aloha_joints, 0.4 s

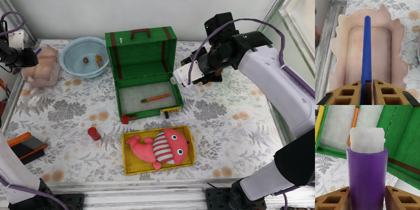R joints 17 97 92 -56 -14 -105, 387 -147 214, 36 36 -86, 73 47 50, 33. L joints 18 120 99 -33 6 9, 520 457 122, 58 7 -81, 13 -99 0, 10. Camera -5 1 702, 48 -7 -88, -4 -100 6
[0.311, 2.091, 1.723, -0.584, 0.106, 0.163, 0.11, 0.297, 1.698, 1.605, -0.985, -0.236, -1.827, 0.35]

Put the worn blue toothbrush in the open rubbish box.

[0.309, 2.152, 1.653, -0.468, 0.073, 0.167, 0.00, 0.297, 1.698, 1.605, -0.985, -0.236, -1.827, 0.24]
